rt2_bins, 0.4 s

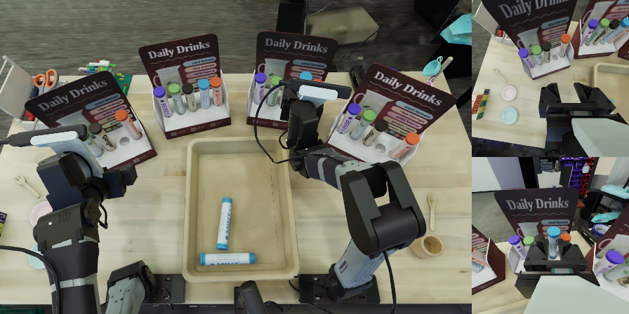R 530 -180 164, 97 -18 -18, -19 -98 -2, 26. L 268 318 185, 70 10 -71, 14 -99 -1, 49. Camera -13 3 844, 43 1 -90, 0 -100 -2

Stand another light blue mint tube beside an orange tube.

0 128 128 121 127 132 128 230 128 128 128 128 128 128 117
